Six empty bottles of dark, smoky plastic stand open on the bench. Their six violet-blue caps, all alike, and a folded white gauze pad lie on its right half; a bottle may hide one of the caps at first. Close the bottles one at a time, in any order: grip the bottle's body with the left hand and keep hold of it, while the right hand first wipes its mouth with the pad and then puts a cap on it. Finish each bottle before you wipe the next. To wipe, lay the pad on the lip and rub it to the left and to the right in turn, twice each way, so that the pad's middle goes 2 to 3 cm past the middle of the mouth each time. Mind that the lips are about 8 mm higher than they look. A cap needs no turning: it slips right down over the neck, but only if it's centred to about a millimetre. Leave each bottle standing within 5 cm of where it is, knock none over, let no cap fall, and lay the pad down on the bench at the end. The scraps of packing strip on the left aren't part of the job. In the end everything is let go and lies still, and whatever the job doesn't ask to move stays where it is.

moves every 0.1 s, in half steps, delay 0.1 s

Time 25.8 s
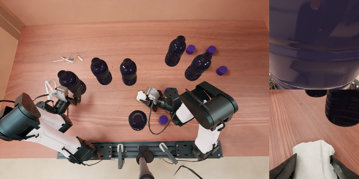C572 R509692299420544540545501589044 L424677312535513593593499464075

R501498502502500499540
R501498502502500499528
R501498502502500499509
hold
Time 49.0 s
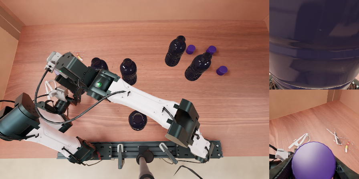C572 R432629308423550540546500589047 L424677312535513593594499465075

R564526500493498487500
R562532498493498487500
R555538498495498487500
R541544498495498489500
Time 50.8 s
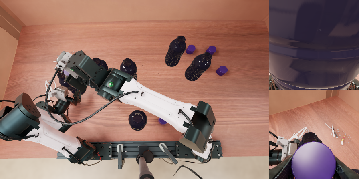C572 R439629306424552539545500589047 L424677312535513593594499465075

R492548502496500491500
R496528501
R498508501
hold
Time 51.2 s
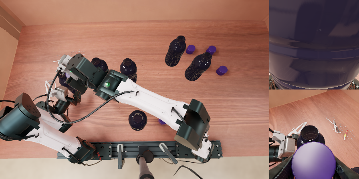C572 R438635306426556538545500589047 L424677312535513593594499465075

hold
R496498501505500513500
R490496501512500524500
R493514498513500526500
R498518492513502526500
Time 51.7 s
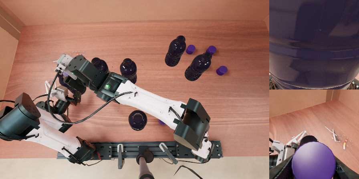C572 R434635308420544541545499589047 L424677312535513593594499465075

R490504494510502524500
R486504495507502519500
R480508501503500512500
R478532504
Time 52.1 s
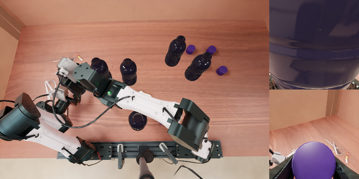C572 R431631308414527544545499589047 L424677312535513593594499465075

R477544506495502495500
R477522506
R481498505
R484492508
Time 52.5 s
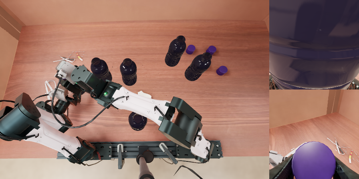C572 R427638308415530544546499589047 L424677312535513593594499465075

R484500510
R484508510
R488510509
R493506506
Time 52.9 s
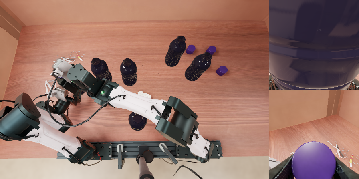C572 R425637310415529544546499589047 L424677312535513593594499465075

R497502503
hold
hold
R501504502
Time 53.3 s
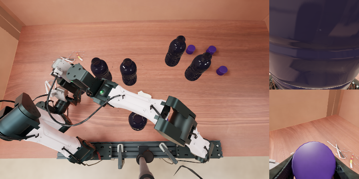C572 R424637310415529544546499589047 L424677312535513593594499465075

R501504502
hold
hold
hold
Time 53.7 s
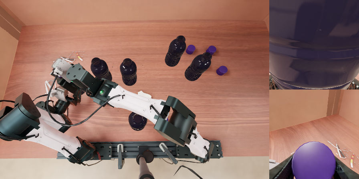C572 R424638310415530544546500589047 L424677312535513593594499465075

hold
hold
R493500504
R486502508
R486504508
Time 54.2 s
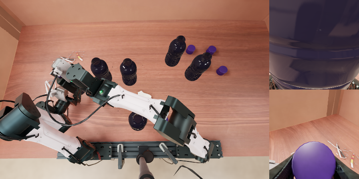C572 R423638311415529544546500589047 L424677312535513593594499465075

R489508507
R494510502499498496500
R496512501496498493500
R496516501493498487500
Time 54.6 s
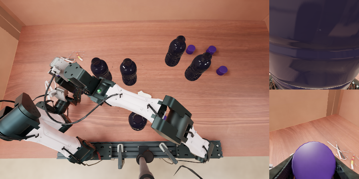C572 R422638311416531544547500588047 L424677312535513593594499465075

R498518501491498482500
R498520501488498478500
R498516501488498478500
R498524501488498478500
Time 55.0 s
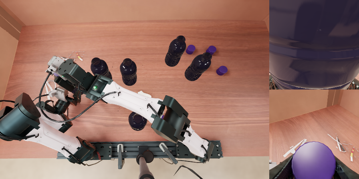C572 R422640312421544542547499588047 L424677312535513593594499465075

R498530501489498480500
R498532501492498486500
R498532501496498491500
R500528500496498493500
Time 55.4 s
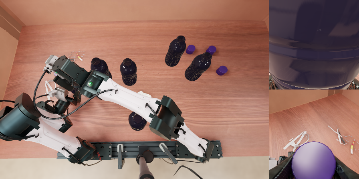C572 R422643312425553540547499588047 L424677312535513593593499465075

R500520500497498495500
R499518498
R500516500
R500516500
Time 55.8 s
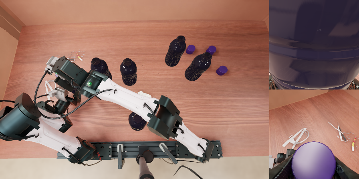C572 R422645312426555539547499588047 L424677312535513593593499465075

R500514500
R500514500
R500512500
R500510500
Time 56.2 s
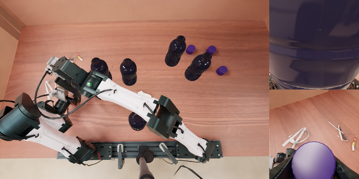C572 R422646312427555539547499588047 L424677312535513593593499465075

R500510500
R502508499
R502508499
R502510499
R502510499
R502510499
R502510499
R501510498
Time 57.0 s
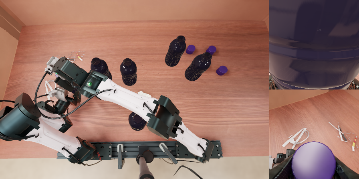C572 R421646312426555539546500589047 L424677312535513593594499465075

R501508498
R501508498
R502506499499500496540
R502502499499500496540
R502496501499500498526
R499484504502502501506
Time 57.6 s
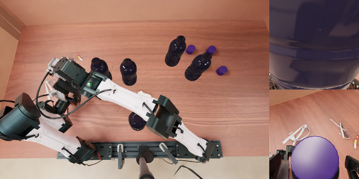C572 R422649311428558537546500589089 L424677312535513593594499465075

R497476505
R499476504
R497476505
R497476505
R498476507
R497474505503502505500
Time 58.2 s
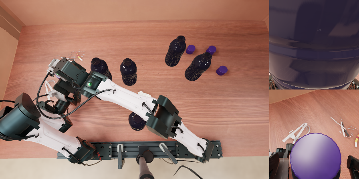C572 R422649311428558537545500589091 L424677312535513593594499465075

R497478505
R499486502
R499486502
R501492502
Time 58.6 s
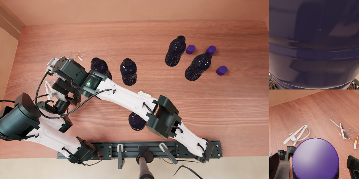C572 R422647311427557537546500589091 L424677312535513593594499465075

R501492502
R501494502
R500494500
R500494500
R500494500
R500496500
R500496500
hold
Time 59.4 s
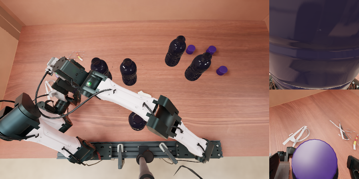C572 R422647311427557538546500589091 L424677312535513593594499465075

hold
hold
R520484489 L500498500500500500517
R540470479 L500494500500500500517
R562454467 L498490499502502501510
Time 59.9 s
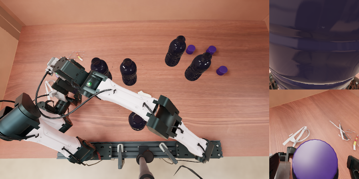C572 R424648310427558538546500589091 L425679311535516592594495466091

R569432463 L492480500506502507500
R571424463 L489476499508502508500
R551450474 L488470501513502511500
R536474480 L489468499514502513500
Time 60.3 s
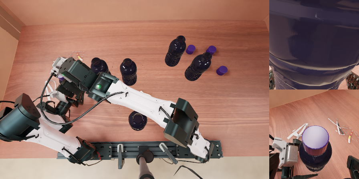C572 R433636305426555538546500589091 L424680310534517592594491467091

R531496484 L493468496513504511500
R541498481 L492468492513504511500
R548484479 L491466490513504511500
R561470480 L491466488513504511500
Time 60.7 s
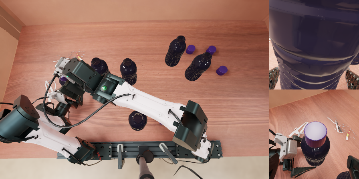C572 R438635303427557538546500589091 L423680308533517593594491468091

R572468481501498502500 L491466488513504511500
R576478484 L492466486514504513500
R579486492501498502500 L492466484514504513500
R577494492 L491466480514504513500
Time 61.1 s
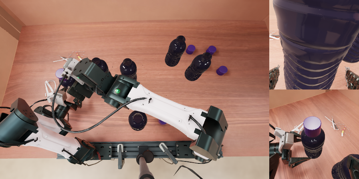C572 R447630301426555540547499588091 L423680306531517593595491470091

R576500489500494500500 L491466480514504513500
R577500488501494502500 L490466478514504513500
R577500488501494502500 L492464475514502515500
R579502488499494502500 L491464473514502515500
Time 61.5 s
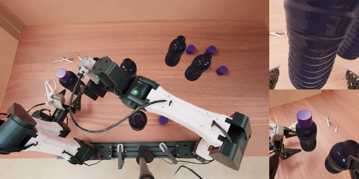C572 R459628301426553541548499588091 L421679301529517594596490473091

R581506487499494502500 L491464473514504515500
R585512486499494502500 L492466475515504517500
R588514487501494502500 L494464477515504519500
R559514487498492501500 L496466485515506519500
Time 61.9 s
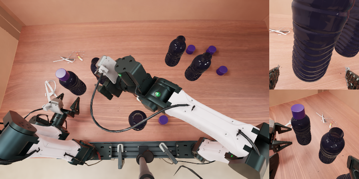C572 R475626302425550543549499587091 L420678296526517595596489476091

R559520487498492501500 L494462485515506519500
R567532487498492501500 L494462483515504517500
R574536489 L494460483516504521500
R570540492498494501500 L498452486515504519500
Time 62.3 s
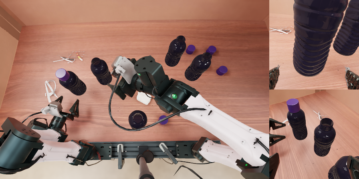C572 R484627302424549543549499587091 L420677293524517595597488478091

R567548495499494502500 L501442489515504519500
R558554493496494501500 L500440492515504519500
R554566492496492499500 L503438495513502517500
R549572491496492501500 L508434498513502517500
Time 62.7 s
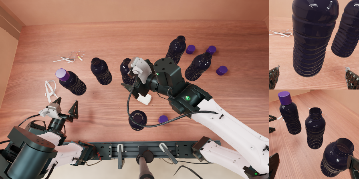C572 R496633305424546546551499586091 L421672290523517596597491479091

R541566489496492499500 L506440500512502515500
R537574484495492497500 L507444502511502510500
R537578482496492499500 L509446502507500504500
R536580480495492497500 L509446502507500504500
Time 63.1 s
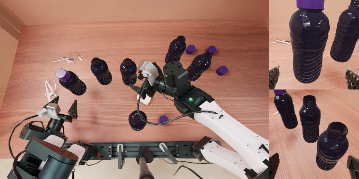C572 R503641306424545546551499586091 L422665290521514597598496480091

R535588474493494498500 L511444503507500504500
R532590471493492498500 L516446504505500503500
R531594469491494496500 L516448504505500505500
R530598465491494496500 L516446504508500506500
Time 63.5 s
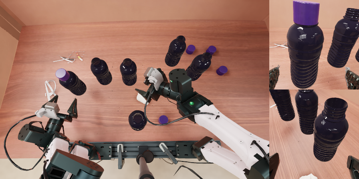C572 R508652305424545547551498586091 L424659289519513597598496481091

R529604459491494496500 L518444504507498504500
R527604460488494495500 L519448503507498502500
R526604456486496493500 L523446502507498502500
R526604456488496495500 L528448503507498502500
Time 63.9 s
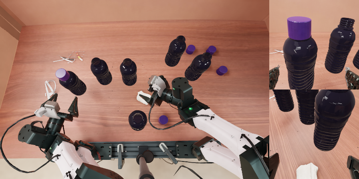C572 R512663302424544547551497586091 L427652290518512598598497482091

R522592457488496495500 L524450504507500504500
R514588465486496493500 L533448506505500505500
R504580474488496495500 L545444507505498505500
R497580480488496495500 L553440511507498511500
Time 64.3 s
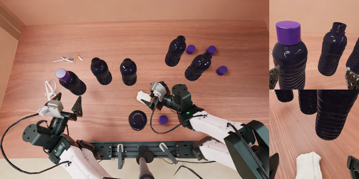C572 R514673300424544547552497586091 L434650290519513597598493481091

R497582480486496495500 L550440516507496513500
R493572479488496495500 L539458521503494512500
R492566477486496495500 L529464523502490514500
R496548476488498495500 L520478528500488515500
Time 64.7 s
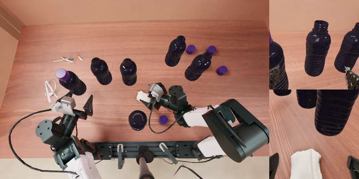C572 R512683301424545546551497586091 L447650292525518595597493475091

R500534477488498495500 L514486531500486515500
R501520481491498496500 L509500533495482514500
R501518481491498498500 L505516536493480512500
R501518481491498498500 L501528535490474511500
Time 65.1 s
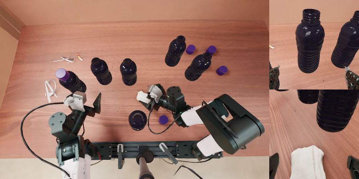C572 R512684300424546546551498586091 L454655296524527593597497475091

R501518481491498498500 L500540531486472508500
R503518481491498498500 L499544527485470506500
R504516482493498498500 L496532526491470504500
R503512487493498498500 L491514521497474503500
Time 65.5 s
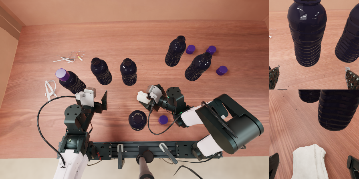C572 R512686299424548545551499586091 L458666300516540590599500483091

R500508492 L490504523504480501500
R499502496 L491494529510484497500
L498494525508490498500
L502494522508494498500
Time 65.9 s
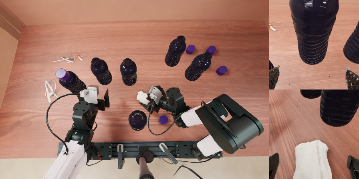C572 R513687298425549544551500586091 L456670302508543590600501491091

L502484524512498497500
L504486524512500497500
L503486520512500497500
L506486521512500497500
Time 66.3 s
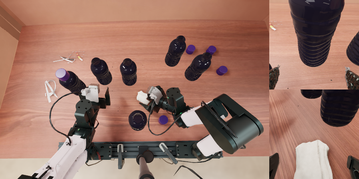C572 R512687298424549543550501586091 L456672305506541591600501492091

L504486522512500497500
L504486522510500497500
L502484516508500498500
L504478514510500497500
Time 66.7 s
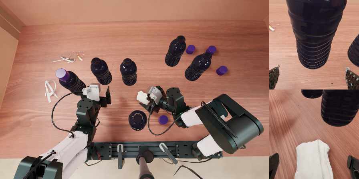C572 R512687298424549543550501587091 L457674307507541591600501492091

L504472514512500497500
L504472514512500497500
L502472514512500497500
L502472514512500497500
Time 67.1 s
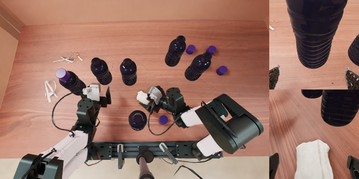C572 R512687298424549543550501587091 L457674307507540591600501492091

L503478510508500498500
L504484507
L502484508
L500484508
L500486508
L502486508
L502486508
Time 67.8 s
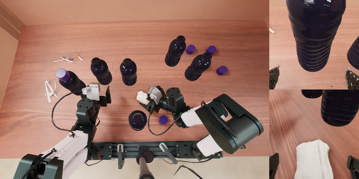C572 R512687298424549543550501587091 L457672308507538592600500493091

L502488506
L501492504
hold
hold
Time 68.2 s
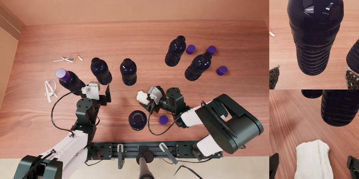C572 R512687298424549543550501587091 L457670308507536593600500493091

hold
R496510501502498501495 L501506510502500499500
R490522501502496501495 L502510522504502499500
R487532499500496500492 L503522526502502499500
R485534500498498499492 L502530524
